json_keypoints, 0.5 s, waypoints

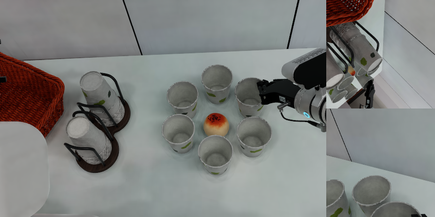R 449 -279 90, 63 48 -61, 53 -84 -12, 3. L 378 217 307, 31 -89 -34, 75 0 67, 62. Camera 5 -195 806, 47 16 -87, 7 -99 -15
{"right": {"points": [373.8, -337.5, 162.8, 443.3, -269.9, 91.1, 455.3, -289.0, 88.3]}, "left": {"points": [341.3, 323.2, 348.2, 408.9, 216.8, 334.3, 347.9, 216.6, 279.9]}}

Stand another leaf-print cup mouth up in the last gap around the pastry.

{"right": {"points": [371.9, -335.9, 150.8, 441.8, -269.2, 79.0, 452.4, -286.0, 76.5]}, "left": {"points": [338.9, 327.0, 348.2, 406.8, 220.8, 334.2, 345.5, 220.3, 280.0]}}
